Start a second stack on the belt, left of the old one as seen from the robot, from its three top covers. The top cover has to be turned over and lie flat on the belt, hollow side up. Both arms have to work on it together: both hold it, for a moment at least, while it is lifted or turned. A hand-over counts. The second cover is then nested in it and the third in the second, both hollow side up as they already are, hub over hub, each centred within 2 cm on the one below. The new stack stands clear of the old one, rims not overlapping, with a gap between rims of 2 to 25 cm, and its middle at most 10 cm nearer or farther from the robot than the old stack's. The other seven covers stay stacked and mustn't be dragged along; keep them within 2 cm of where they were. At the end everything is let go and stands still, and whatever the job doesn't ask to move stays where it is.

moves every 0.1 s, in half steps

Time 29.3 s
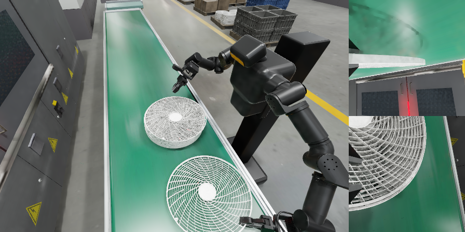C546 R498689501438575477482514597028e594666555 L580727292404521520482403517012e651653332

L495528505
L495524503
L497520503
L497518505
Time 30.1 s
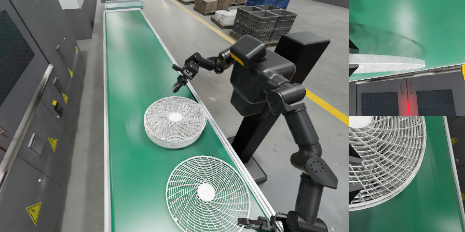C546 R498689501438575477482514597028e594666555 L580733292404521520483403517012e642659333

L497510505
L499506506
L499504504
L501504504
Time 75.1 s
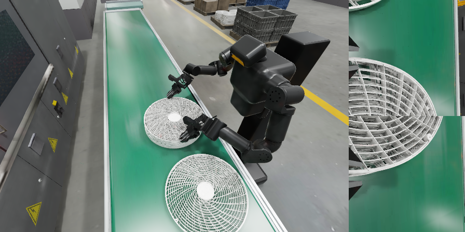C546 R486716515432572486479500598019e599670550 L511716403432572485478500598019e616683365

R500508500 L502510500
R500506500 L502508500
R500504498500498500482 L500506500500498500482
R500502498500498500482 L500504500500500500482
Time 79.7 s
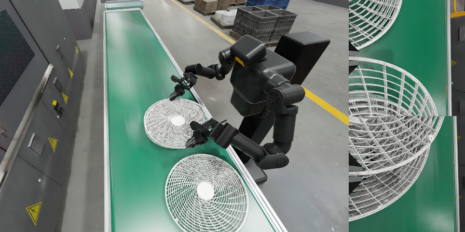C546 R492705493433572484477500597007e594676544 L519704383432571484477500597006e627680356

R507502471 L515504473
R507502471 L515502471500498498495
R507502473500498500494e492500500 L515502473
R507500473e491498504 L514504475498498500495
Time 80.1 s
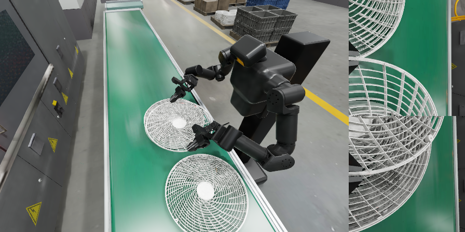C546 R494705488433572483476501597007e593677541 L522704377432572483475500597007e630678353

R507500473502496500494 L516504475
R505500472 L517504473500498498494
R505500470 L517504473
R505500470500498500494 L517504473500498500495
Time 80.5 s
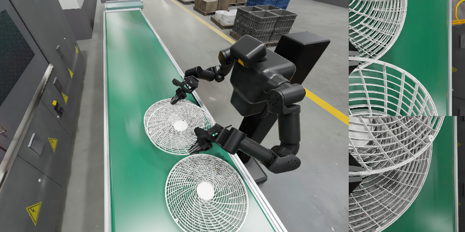C546 R495705482433572482474500597007e592678540 L524705372433572482474500597007e634677350

R505500470 L517504473
R505500472500496500494 L517504473500498498495
R505500472e489502495 L516502475e519496496
R505502472 L516502475500496500495e521496499
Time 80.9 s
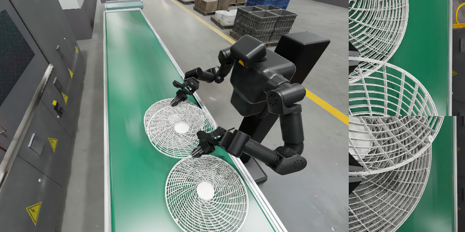C546 R496705476433572480472501596007e590679537 L527704366433572481473500596007e638675348

R505502472502498500494 L516504475
R505502472 L518504476
R505502472500496500494 L518504476500498498494
R505502472 L518504476
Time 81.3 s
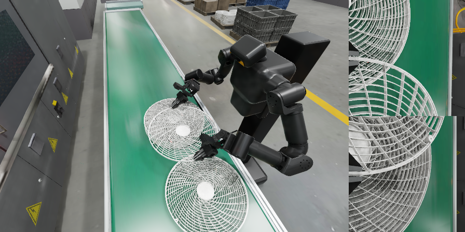C546 R497705470433572479471500596007e588681535 L530704361433572480471499596007e642673347

R505502472500496500494 L516504475500498498494
R503502470e484502490 L517504473499496498494
R505500472 L516504475
R505500472502498500494 L518504478
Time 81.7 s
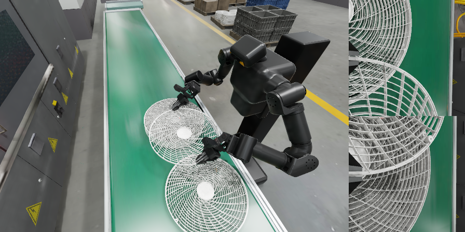C546 R498705465434572478469500595007e587682532 L532704356434572478469500595007e646670345

R503500472502496500494 L518504476500498500494
R503502472 L518504476
R503502472500496498494 L518504476500496498494
R505502470 L518504476e520494501
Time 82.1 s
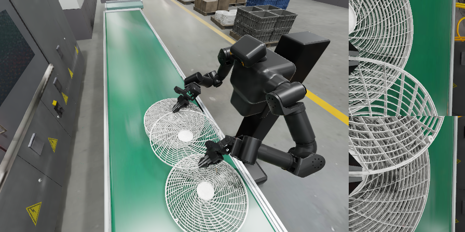C546 R498705459435572477467500594007e584683528 L535705351434572477467500595007e650668344

R503500470 L519504474
R505502470500496500494e487500493 L519504474500496500495
R502502474e486498499 L518504478
R504502474 L517504479
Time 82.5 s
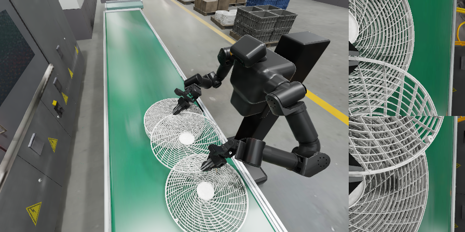C546 R499705454435572476465501594007e582683526 L538705347434572476465500594007e654666344

R505502472502498500494 L516502475500498498494
R503500470500496500494 L518504476
R503500470 L518504476500496498495
R505502470502496500494 L518506476
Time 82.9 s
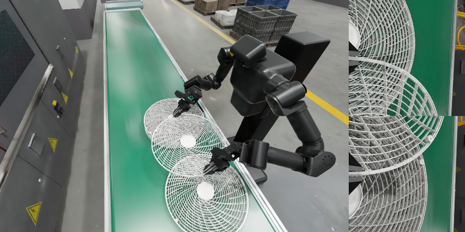C546 R500705447436572474464501593007e580684522 L541704341435572475464500593007e657663343

R505500470e483498492 L518506476500496498495
R505500470500496500494e481498493 L519506474
R503502472 L518506476502498500494
R503502472 L518506476500496500495
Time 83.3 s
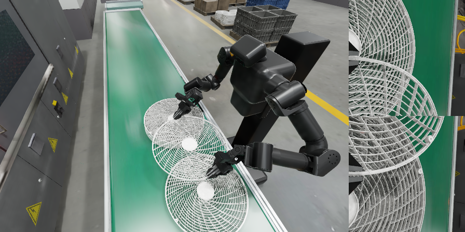C546 R501705442436572473462500592007e578684520 L544704337435571474463500593007e660662343

R505502470502496500494 L518506476
R505500470 L518506476500496498495
R505500470 L518506476
R505500470500496500494e481496493 L518506476
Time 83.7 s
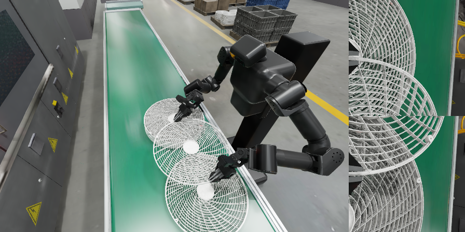C546 R502705435436572472460500592007e576685515 L547704331436571472460500592007e664660344

R503500470e476494498 L518506476502496499495e512500509
R503502472 L518506476e512502511
R505502472502496500494 L518506478
R505502472 L518506478500496498495
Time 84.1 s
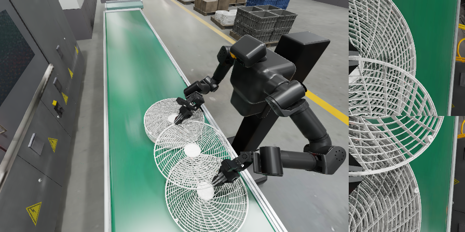C546 R502705430437572471458500591007e573684513 L550704326436571471459500591006e666659345

R505502472500496500494 L518508478
R505500470e482496491 L518508476
R505500470e480494491 L519506474500496498495
R505500470502496500494 L518506476
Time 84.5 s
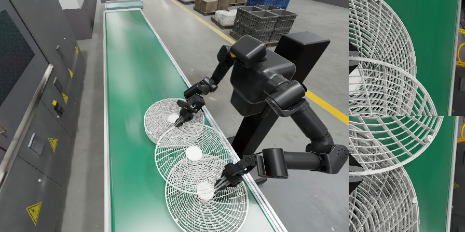C546 R503705424438572469457501590007e570684510 L553704321437571470457500590006e668658345

R505500470 L518506476502496499495
R505500470500496500494 L518506476
R505502472 L518506478
R505502472e480494491 L518506478500496500495
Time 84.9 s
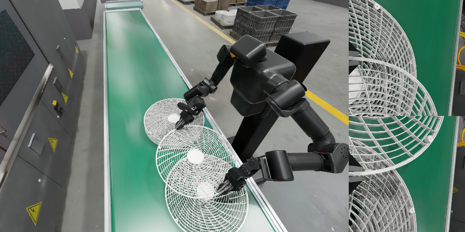C546 R504705418438572468455501589007e569684507 L555704316437571469455500589006e670656345

R505502470502498500494e477492492 L518506476
R505502472 L518508478
R507500471500496500495 L516506475502496499495
R505500470 L516506475
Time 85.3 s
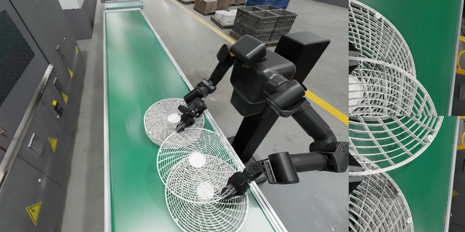C546 R505705412439572467454501589007e566683504 L558704311438571468454500589006e671655346

R505500470500496500494 L516506475
R507502471e478490489 L519506474500498498495
R507500473e475488494 L516504475
R504500474 L516504477500496498495e503502505
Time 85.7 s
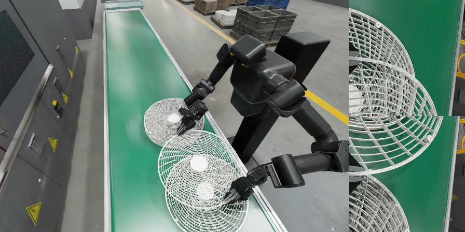C546 R506705406440572466452501588007e563682501 L561704306439572467452500588006e673654346

R505502472501496502494 L516506477e503504505
R505502470 L514506475
R507500471 L516506475
R507500471e479488485 L516506475502498499495
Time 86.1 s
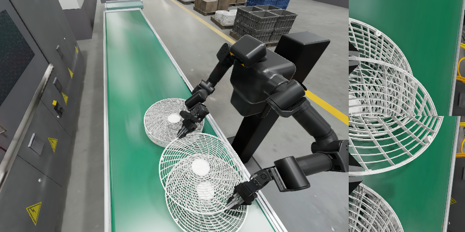C546 R507705400439572466451501587007e562681497 L563704301439572466451500587006e673654346

R507500471502498500494e474486488 L516506475
R505502472 L514504475500498500495
R506502475 L514504477
R508506475500498500495 L514510477
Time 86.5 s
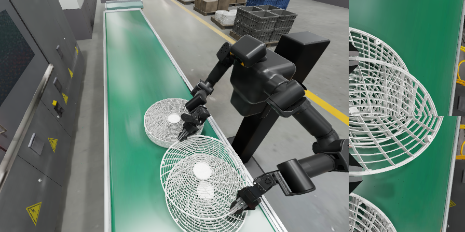C546 R509705395440572465450500587007e558679493 L566705296439571465450500587006e674653346

R509510473e482488489 L514514477502498499495
R509512473e478486490 L514516475
R506512475 L512514476
R506512475502496500495 L514514477500498500495
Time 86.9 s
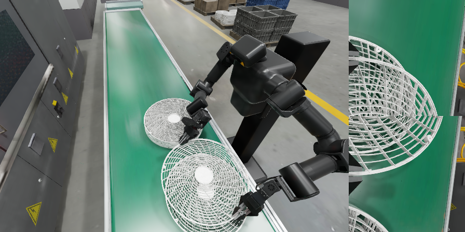C546 R510706390440572465450501587007e556677491 L567707292440572465450500587006e674652345

R506512475 L514516477
R508512475 L514516477
R508514477e484488488 L513516479
R506520485e481486495 L510522484
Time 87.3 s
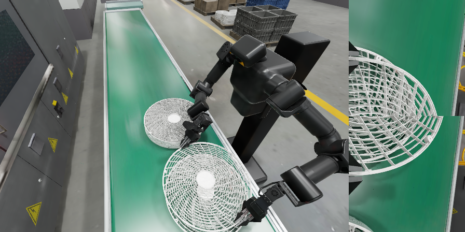C546 R511709384441572464449501586007e555676487 L570709286440571464449500586006e674652345

R502524490 L506528491502498499495e493512502
R502530492 L508534494e493514504
R502530490 L506534491
R504530491e491492496 L508534492
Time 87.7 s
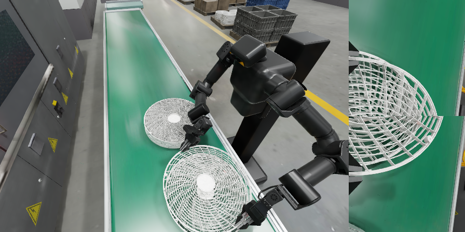C546 R512714382441572464449501586007e554675486 L571714284440571464449500586006e673653345

R506530493e488492497 L508534492
R502528492 L506532493
R502528492 L506530493
R503526497 L503528495
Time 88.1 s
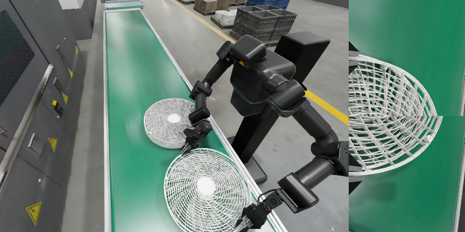C546 R513719380441572464448501586007e554674484 L571719282440571464448500586006e672654345

R502524499 L503526497
R502524499e488492499 L504524499
R502524500e485490501 L504524499
R498518501 L502520500
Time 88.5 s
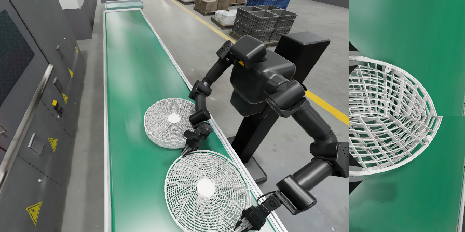C546 R513723379441572464449501586007e553673484 L572723281440572464448500586006e671655345

R500518502 L502520500
R500516500 L502518500
R502516500 L502516500
R501514502e490494500 L504516501
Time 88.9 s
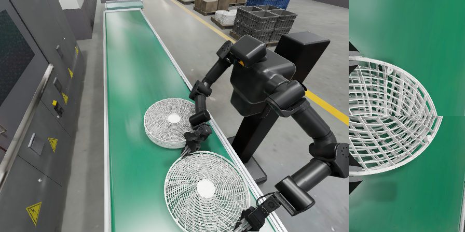C546 R513725378441572464449501586007e553673483 L572726281440572464448500586006e670656345

R501514502e487492501 L504516501
R500512502 L501514502
R500510502 L501512502
R500510502 L503512503
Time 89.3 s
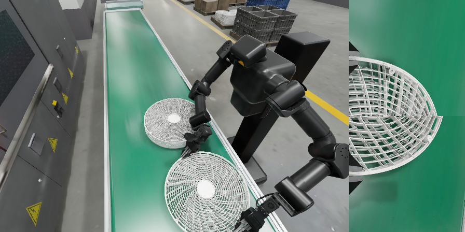C546 R513727378441572464449501586007e552672483 L572727281440572464448500586006e670656345

R500512502 L503512503
R500512502 L503514503
R501512504e489494502 L501514502
R501514504e489492502 L501514502
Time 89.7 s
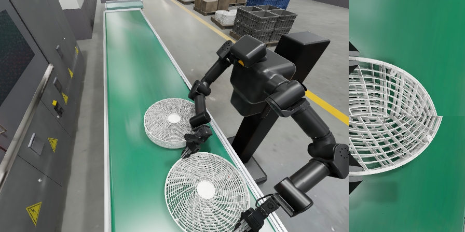C546 R513729378441572464449501586007e551672482 L572729281440572464448500586006e669657345

R497512503 L501514502
R499512504 L501514502
R500512502 L503512503
R500510502 L503510503
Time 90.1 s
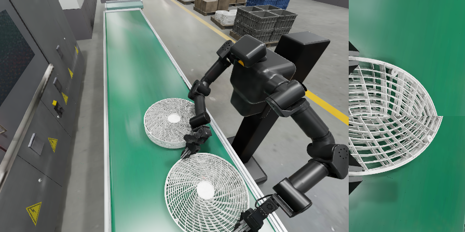C546 R513730378441572464448501586007e551672482 L572730280440572464448500586006e669657345

R501506504 L503510503
R501504504 L503508503
R501504504 L503506503
R501506504 L503506503
R501504504 L503506503
R500504502 L503506503
L501504502
